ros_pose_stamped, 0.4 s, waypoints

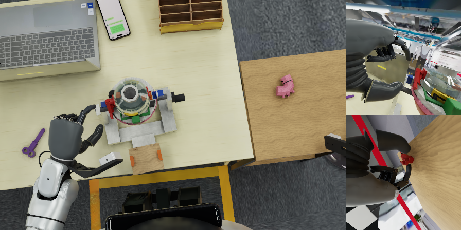R 253 -644 15, -10 -31 -95, 90 -43 5, 33, tips 69 91 121, 67 124 144, 46 91 76, 21 106 83, 1 113 79. L 359 128 233, 68 -51 -53, -65 -9 -75, 52, tips 61 -95 113, 60 -152 127, 32 -104 59, 13 -114 66, -8 -116 61. Camera 140 -43 1233, 20 -2 -98, -12 -99 0
right_pose: {position: {x: 0.2526, y: -0.6435, z: 0.0155}, orientation: {x: 0.837, y: 0.522, z: -0.126, w: 0.106}}
right_gripper: {position: 0.0330}
right_thumb: {thumb_x: 0.0688, thumb_y: 0.0913, thumb_z: 0.1207}
right_index: {index_x: 0.0670, index_y: 0.1240, index_z: 0.1437}
right_middle: {middle_x: 0.0457, middle_y: 0.0905, middle_z: 0.0757}
right_ring: {ring_x: 0.0207, ring_y: 0.1058, ring_z: 0.0831}
right_little: {little_x: 0.0010, little_y: 0.1133, little_z: 0.0787}
left_pose: {position: {x: 0.3593, y: 0.1283, z: 0.2334}, orientation: {x: -0.566, y: 0.667, z: -0.473, w: 0.106}}
left_gripper: {position: 0.0521}
left_thumb: {thumb_x: 0.0612, thumb_y: -0.0954, thumb_z: 0.1125}
left_index: {index_x: 0.0595, index_y: -0.1515, index_z: 0.1271}
left_middle: {middle_x: 0.0319, middle_y: -0.1037, middle_z: 0.0591}
left_ring: {ring_x: 0.0129, ring_y: -0.1137, ring_z: 0.0662}
left_little: {little_x: -0.0082, little_y: -0.1156, little_z: 0.0611}

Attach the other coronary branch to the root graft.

right_pose: {position: {x: 0.2529, y: -0.6444, z: 0.0102}, orientation: {x: 0.837, y: 0.523, z: -0.126, w: 0.101}}
right_gripper: {position: 0.0258}
right_thumb: {thumb_x: 0.0674, thumb_y: 0.0947, thumb_z: 0.1165}
right_index: {index_x: 0.0667, index_y: 0.1233, index_z: 0.1435}
right_middle: {middle_x: 0.0458, middle_y: 0.0906, middle_z: 0.0755}
left_pose: {position: {x: 0.3592, y: 0.1281, z: 0.2331}, orientation: {x: -0.566, y: 0.667, z: -0.473, w: 0.106}}
left_gripper: {position: 0.0515}
left_index: {index_x: 0.0596, index_y: -0.1518, index_z: 0.1271}
